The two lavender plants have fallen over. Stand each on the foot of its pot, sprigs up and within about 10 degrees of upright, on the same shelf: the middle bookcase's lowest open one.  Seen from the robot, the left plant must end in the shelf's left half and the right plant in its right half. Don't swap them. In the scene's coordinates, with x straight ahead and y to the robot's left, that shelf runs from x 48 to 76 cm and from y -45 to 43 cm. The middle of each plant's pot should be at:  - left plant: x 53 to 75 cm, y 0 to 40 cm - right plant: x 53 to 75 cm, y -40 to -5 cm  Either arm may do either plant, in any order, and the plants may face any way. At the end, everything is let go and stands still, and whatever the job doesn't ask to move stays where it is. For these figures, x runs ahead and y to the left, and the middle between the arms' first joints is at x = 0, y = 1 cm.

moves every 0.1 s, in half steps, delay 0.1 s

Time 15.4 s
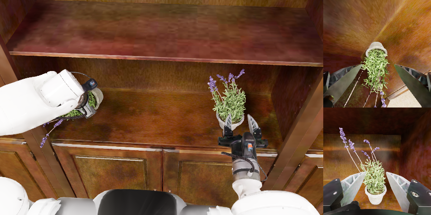C548 R563682405506489599600500494058e604642284 L430691431493577564561554442087e382619328

L499506506502500508500e508482517
L500506504502500508500
L497508505501500510500
L500506504500500507500
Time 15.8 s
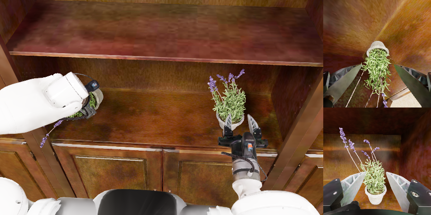C548 R563682405506489599600500494058e604642284 L429692432488575565558558443087e384617331

hold
Le502488504
Le501488503
hold
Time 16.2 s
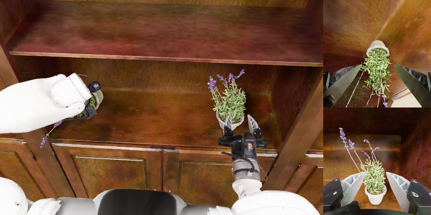C548 R563682405506489599600500494058e604642284 L429693433487575565557560443087e385616332

hold
hold
hold
hold
hold
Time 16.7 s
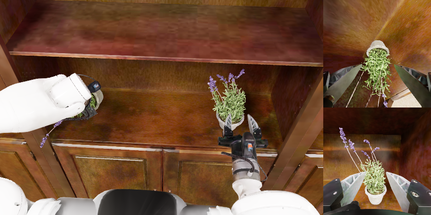C548 R563682405506489599600500494058e604642284 L429693433487575565557560443087e385616332

hold
hold
L496522521501500498471
L494542541501500498471
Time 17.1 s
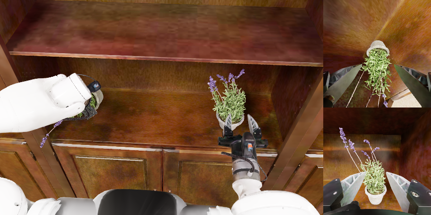C548 R563682405506489599600500494058e604642284 L429693434487574566557560443081e385616333

L488546535499500502483
L489540529
L492536525e520492521
L492532521e518488520
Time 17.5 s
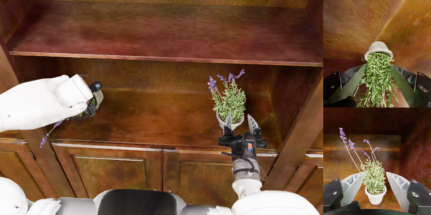C548 R563682405506489599600500494058e604642284 L428701441488574566557560443059e389617337

L490522517
L492520514
L495516511
L496516507
